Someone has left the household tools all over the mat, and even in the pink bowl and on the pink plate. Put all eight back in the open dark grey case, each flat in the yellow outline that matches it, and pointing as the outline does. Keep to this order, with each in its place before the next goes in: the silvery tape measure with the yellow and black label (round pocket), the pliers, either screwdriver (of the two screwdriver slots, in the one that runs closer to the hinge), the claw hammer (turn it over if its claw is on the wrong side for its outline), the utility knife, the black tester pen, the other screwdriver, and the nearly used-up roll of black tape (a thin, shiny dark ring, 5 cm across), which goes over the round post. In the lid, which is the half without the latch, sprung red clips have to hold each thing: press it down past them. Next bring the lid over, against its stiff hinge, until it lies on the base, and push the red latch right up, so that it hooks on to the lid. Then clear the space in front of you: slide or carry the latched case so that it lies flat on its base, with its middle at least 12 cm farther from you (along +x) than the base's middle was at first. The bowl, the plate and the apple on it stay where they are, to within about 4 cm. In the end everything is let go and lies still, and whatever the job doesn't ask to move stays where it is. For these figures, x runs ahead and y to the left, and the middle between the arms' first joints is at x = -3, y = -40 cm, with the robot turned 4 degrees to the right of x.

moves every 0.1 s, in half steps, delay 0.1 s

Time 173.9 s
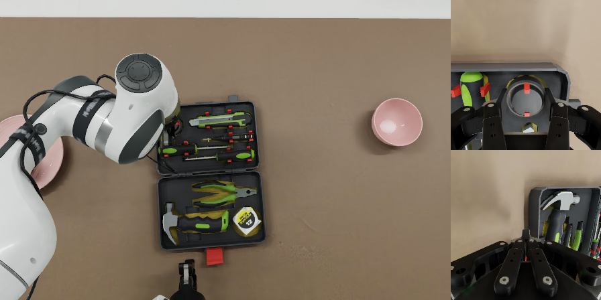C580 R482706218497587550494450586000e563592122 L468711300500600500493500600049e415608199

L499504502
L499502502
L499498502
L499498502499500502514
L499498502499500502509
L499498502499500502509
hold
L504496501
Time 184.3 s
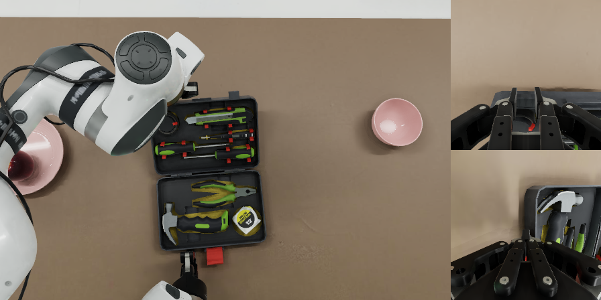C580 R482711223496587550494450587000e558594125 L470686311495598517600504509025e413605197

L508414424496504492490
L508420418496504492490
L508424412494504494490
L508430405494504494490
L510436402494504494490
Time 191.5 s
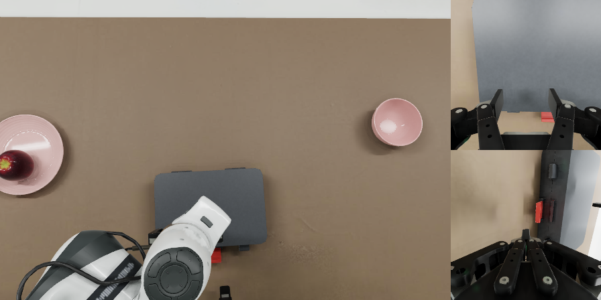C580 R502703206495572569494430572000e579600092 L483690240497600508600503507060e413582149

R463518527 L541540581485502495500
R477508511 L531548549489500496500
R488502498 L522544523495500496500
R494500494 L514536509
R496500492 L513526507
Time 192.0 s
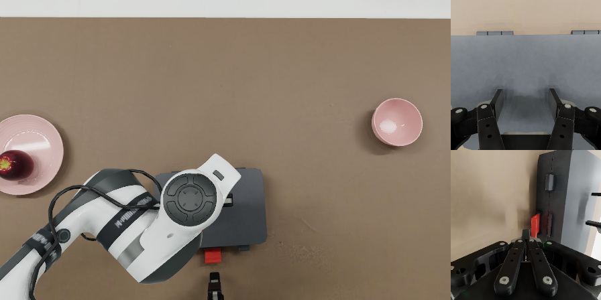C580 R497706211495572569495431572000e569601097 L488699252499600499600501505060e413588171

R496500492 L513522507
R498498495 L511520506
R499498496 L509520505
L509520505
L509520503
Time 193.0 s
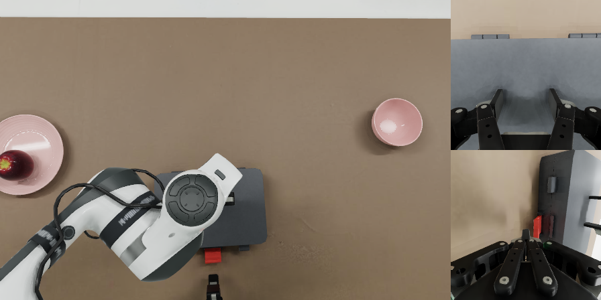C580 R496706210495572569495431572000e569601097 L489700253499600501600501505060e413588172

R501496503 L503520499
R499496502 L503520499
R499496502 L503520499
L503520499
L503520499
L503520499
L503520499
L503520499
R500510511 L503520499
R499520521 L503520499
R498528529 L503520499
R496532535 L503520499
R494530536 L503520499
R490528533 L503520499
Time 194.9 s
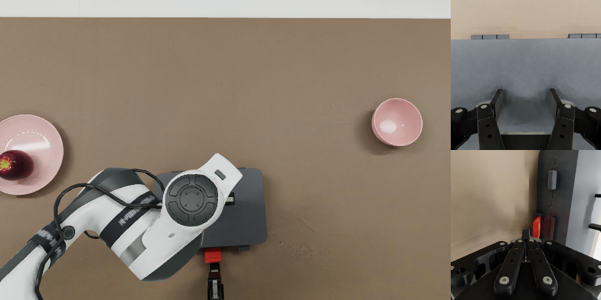C580 R497710216497572569496431572000e563602101 L489700253499600501600501505060e413588172

R492480535 L503520499
R494482536 L503520499
R494486536 L503520499
R494492534 L503520499
R492496533 L503520499
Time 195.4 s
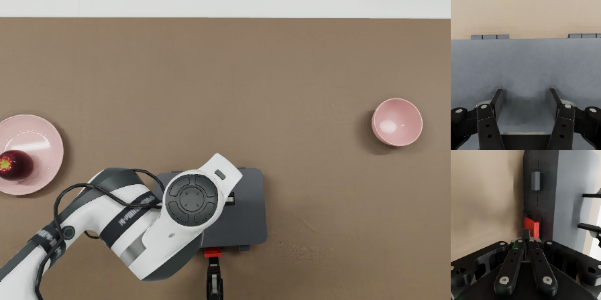C580 R496706221497571570497430571000e562602102 L489700253499600501600501505060e413588172

R493498531 L503520499
R492502529 L503520499
R491504526496496501500 L503520499
R491506526496496501500 L503520497
R491506526496496501500 L503520497
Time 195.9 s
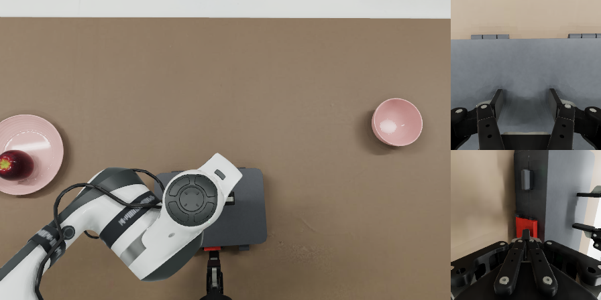C580 R496705224497571570497430571000e561602103 L489700253500600501600500505060e413588172

R491504526496496501500 L503520497
R493504525496496501500 L502520494
R494502523496496501500 L502520494
R495500509496496501500 L502518494
R496496494496496501500 L502518494
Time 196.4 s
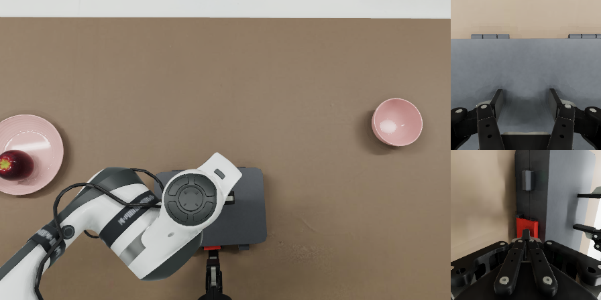C580 R496706224497571570497430571000e561602103 L489700254500600502600500505060e413588172

R497492473496496501500 L502518494
R500488453496496501500 L502518494
R503486433 L502518494
R510490419 L502518494
R514498424 L502518494
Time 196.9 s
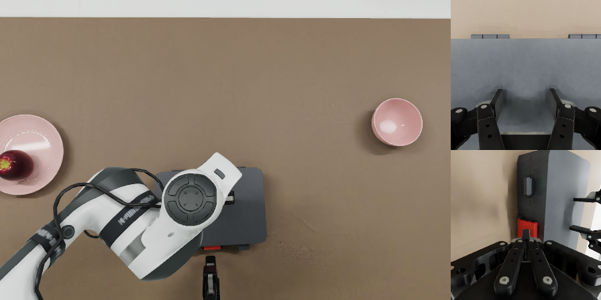C580 R494702218496571571495429570000e565601101 L489700254500600502600500505060e413588172

R517504434495500502500 L502518494
R519508458494502504500 L502518494
R519510477494504504500 L502518494
R519512488494506504500 L502518494
R516512491495506502500 L502518494
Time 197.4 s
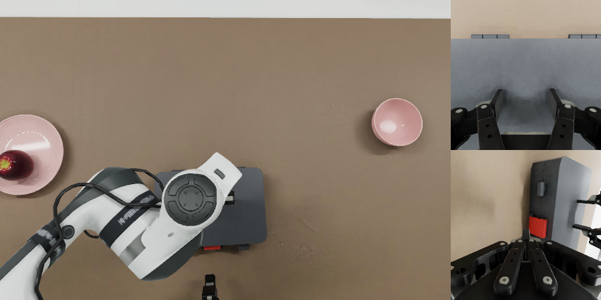C580 R494701211495571571493429570000e571600097 L489700254500600502600500505060e413588172

R514512490495506502500 L502518494
R512512489495504502500 L502518494
R510512489495504502500 L502518494
R508510490 L502518494
R505506493 L502518494
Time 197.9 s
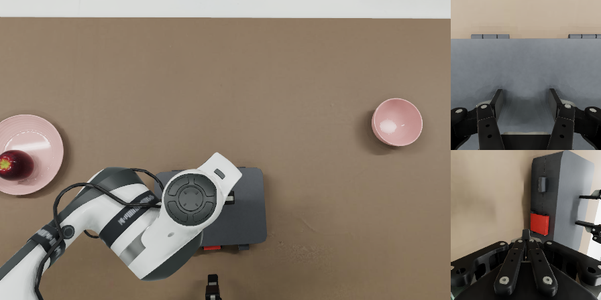C580 R496702211496572570496430571000e571600096 L489700254500600502600500505060e413588172

R501502496 L502518494
L502518494
L502518494
L502518494
L502518494
L502518494
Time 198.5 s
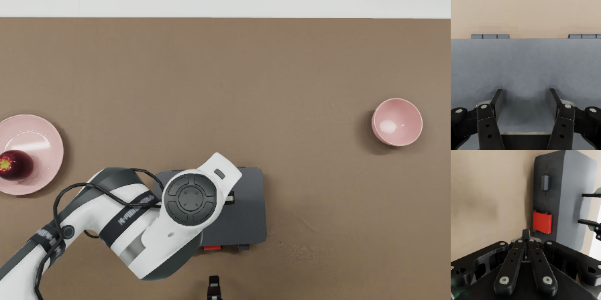C580 R496702210496572569497431572000e572600096 L489700254500600502600500505060e413588172

L502518494
L502518494
L502518494
R497502501496512511514 L503498492
R499504504492524523511 L503478492
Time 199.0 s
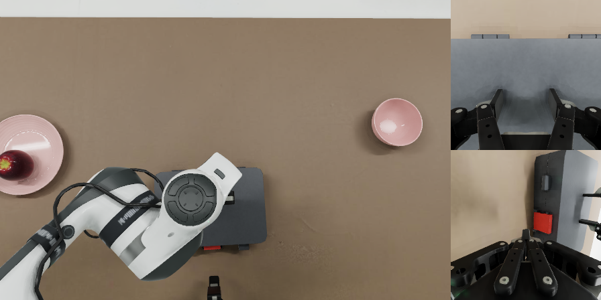C580 R496703210496573569497431573001e572599097 L489700254500600502600500505060e413588172

R497508508486544540526 L494454494
R496510511483558549514 L486430493
R495512515479566554531 L445420489496500501510
R491514518478570556518 L406416484496500499510
R489514519477574553531 L361422478496502499519
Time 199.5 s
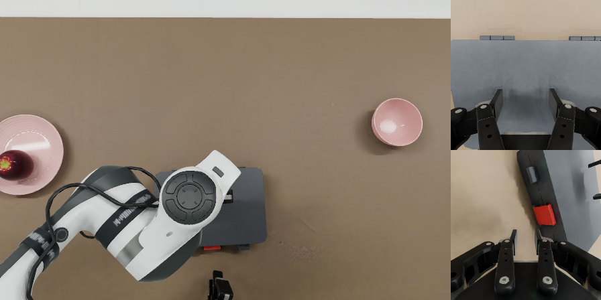C580 R497704211496578562541445573042e571598099 L485694254499600501600501506070e412586167

R488516517477576553518 L332432472499502497511
R484516515477578551527 L317440465499502497517
R484516515478578550514 L316444458499502497508
R484516515479580548511 L331448457499502497507
R485514518479580546500 L350452457
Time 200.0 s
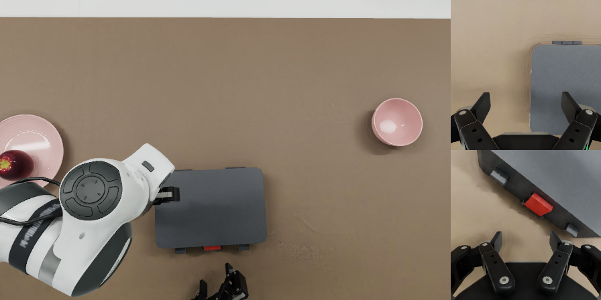C580 R497706213497585552582472551072e569596104 L456686254498600500600502507088e409582152

R484514520481578540500 L391460461500504494500
R486516522483574536500 L424468464500504494500
R485518529486554527500 L462476469498506493500
R485520535491538518500 L488482474498506493500
R487522538496522511500 L502484477498506493500
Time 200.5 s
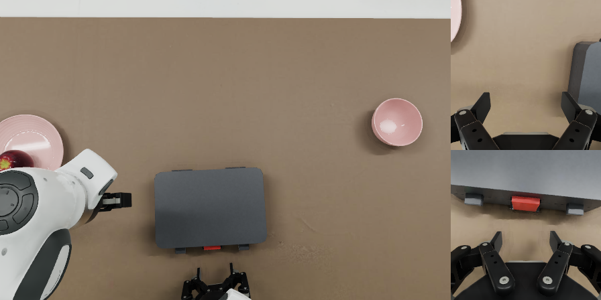C580 R497709215498590543599496513072e565596109 L437682251496600501600504508088e408580140

R486524540498514506500 L505484480499504491500
R484516533501508504500 L505484480499504491500
R485508524502506505500 L505484480499504491500
R484502515502504505500 L502484484500504494500
R485502512502504505500 L498488487
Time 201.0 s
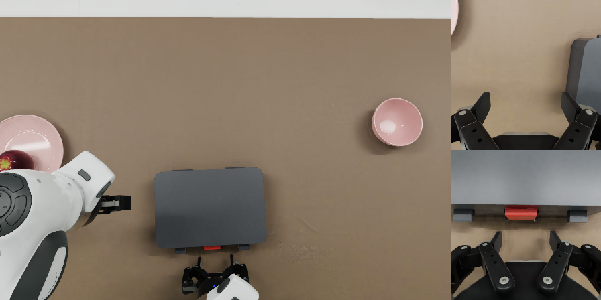C580 R497712220499591541600498507072e561597113 L437681250499600500600501507088e408580139

R486502510502502505500 L498492493
R487502512502504505500
R490502511 L502502501
R493500508 L505506504
R496500505 L505504504
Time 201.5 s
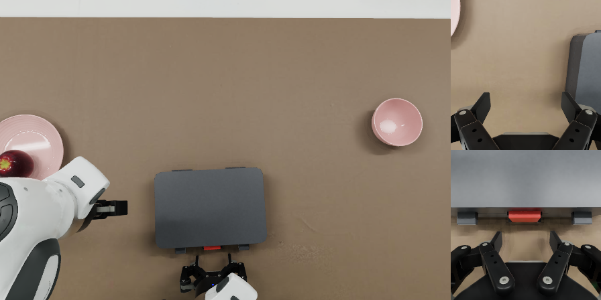C580 R496712220498591541600500505072e560597114 L437679248500600501600500505088e408581136

L505504504
L502504505
L502502505
L502502505
L502502505
L502502505
R500500513 L502502505
R499500525 L502502505
R499500532 L502500505
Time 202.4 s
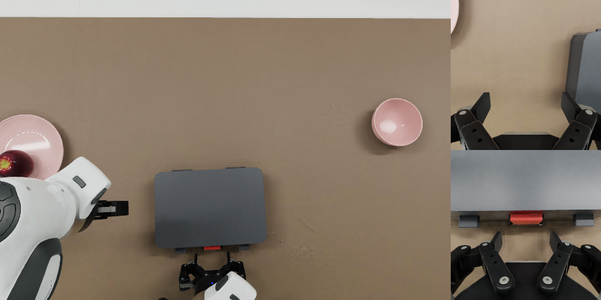C580 R495712221498591542600501505072e559597115 L437680248500600500600500505088e408581136

R500498536 L502498505
R499498533 L502498505
R498498529501494498500 L502498505
R497498531501492498500
R497496539501494498500
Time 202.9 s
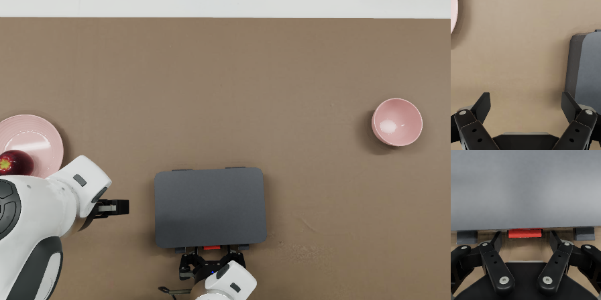C580 R495713226498591541600502503072e557597118 L437680249500600500600500505088e408581137

R499494557501494496500
R500492572503494497500
R503492582503496497500
R503490586503496497500
R503490586503494497500
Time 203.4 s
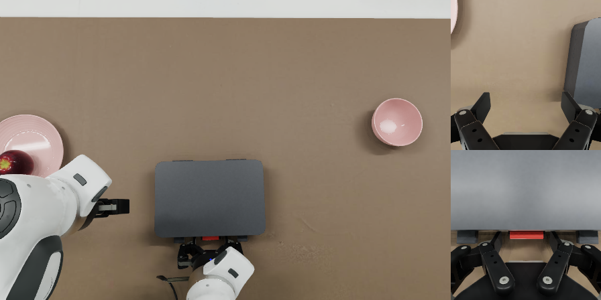C580 R494713234497591541600502503072e554597125 L437680249500600500600500505088e408581137

R502490584503494497500
R501490581504494495500
R501490581504494495500
R501490581504494495500
R500492583504494495500
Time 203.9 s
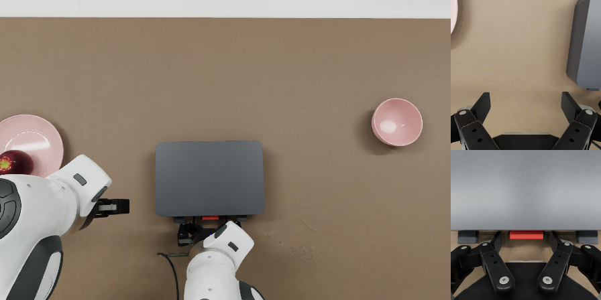C580 R493713245496591540600503503072e550599133 L437680249500600500600500505088e408581137

R502492579504496495500
R502494573505496493500
R502496565505496493500
R503498558505496493500
R505498546505496491500
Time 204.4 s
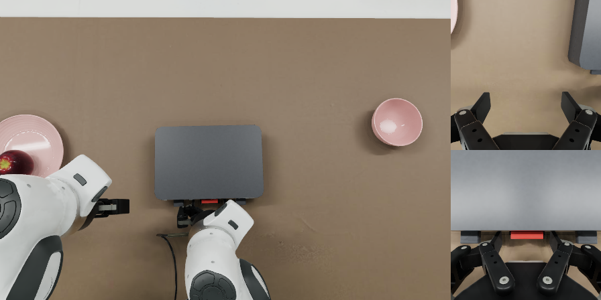C580 R492712253495592540600504503072e549599139 L437680249500600500600500505088e408581137

R506500538505494491500
R508500532507494492500
R506500530507496492500
R506500530507496492500
R506500530508496490500
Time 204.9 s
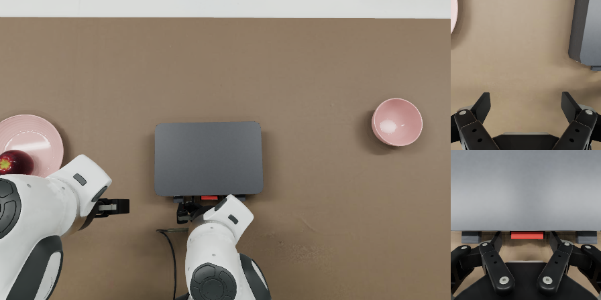C580 R492712255495592539600504503072e548600140 L437680249500600500600500506088e408581137

R506500530507496492500
R506502525507498492500
R507502517505498493500
R506500508
R504500501
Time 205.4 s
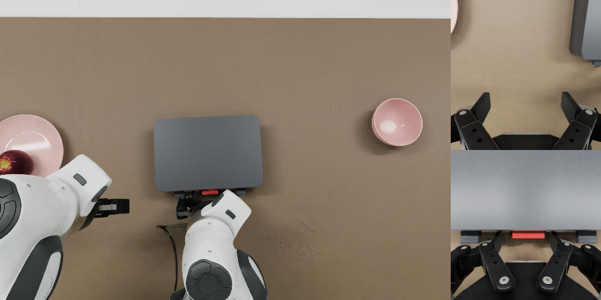C580 R493712259497591542600500506072e546602140 L437680249500600500600500506088e408581137

R503498497
R504498495
R504496495
R504498495
R502498494
R502498494
R502498494
R500498494
R500498494
R500498494
R501488475
R501478456
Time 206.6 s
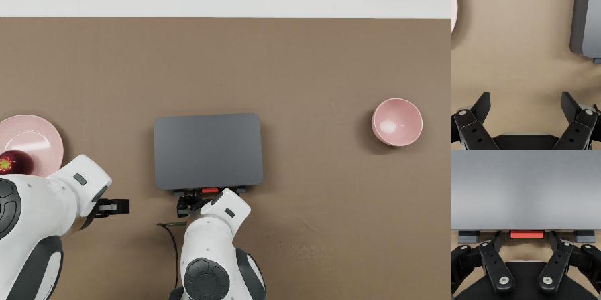C580 R493712259498590543600499506072e545603139 L437680249500600500600500505088e408581137

R503462433
R503456410
R503440397495502502509
R506426394495502502509
R508412399494500500514
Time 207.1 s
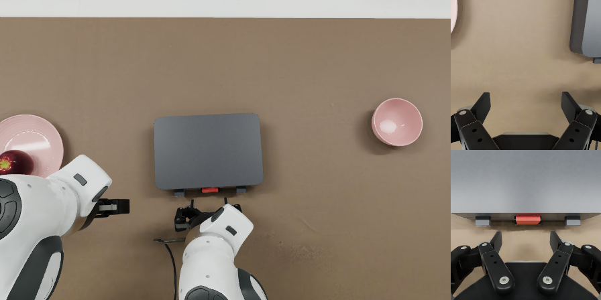C580 R493701251497590544600500506077e550599130 L437680249500600500600500505088e408581137

R513404405494500500506
R513426422494500498505
R513450439
R514488460
R515510476498504495500
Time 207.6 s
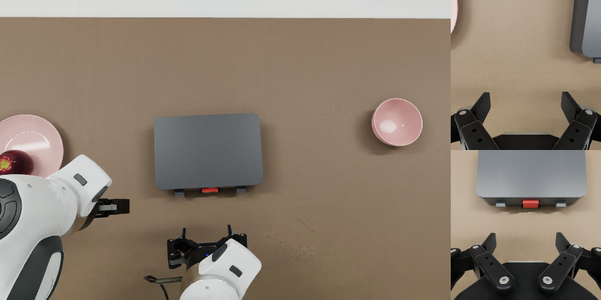C580 R492680238494590543600503507087e563593118 L437680249500600500600500505088e408581137

R515522486498504495500
R515526488498504493500
R515524488498502493500
R512522489500502494500
R507520487
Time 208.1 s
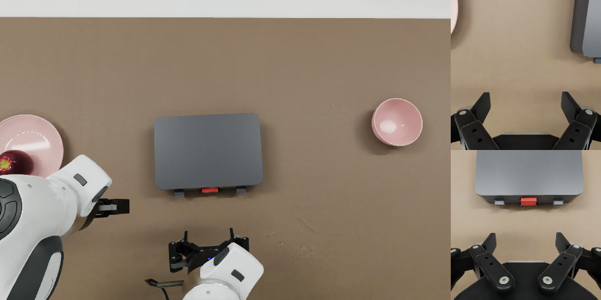C580 R494681238496590543600501506087e564593117 L437680249500600500600500505088e408581137

R500516489
R496510492
R496504499
R497500503
R497498503
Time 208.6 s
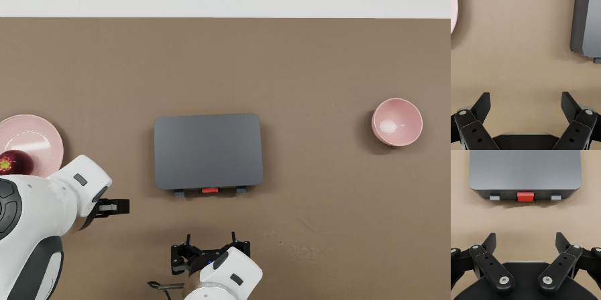C580 R495683236498591542600500505087e564593117 L437680249500600500600500505088e408581137

R499498504
hold
hold
hold
hold
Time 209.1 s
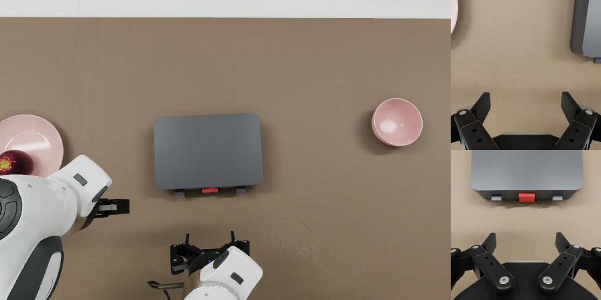C580 R494683236497591542600500506087e565592117 L437680249500600500600500505088e408581137

hold
hold
hold
hold
hold
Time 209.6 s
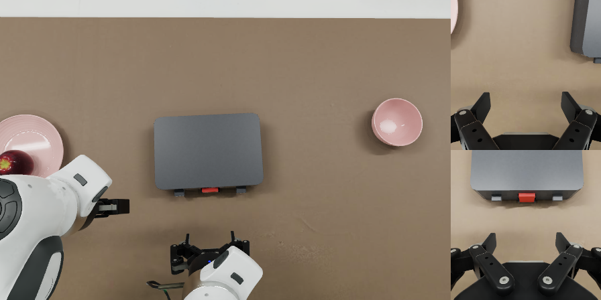C580 R494683236497591542600500506087e565592117 L437680249500600500600500505088e408581137

hold
hold
hold
hold
hold
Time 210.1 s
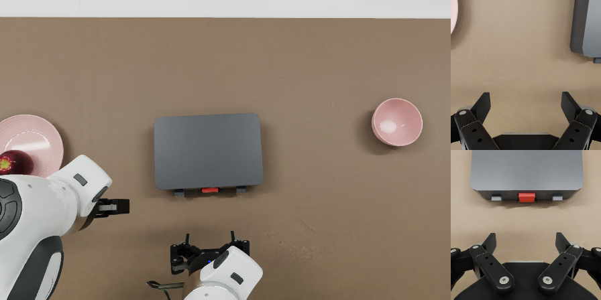C580 R494683236497591542600500506087e565592117 L437680249500600500600500505088e408581137

done
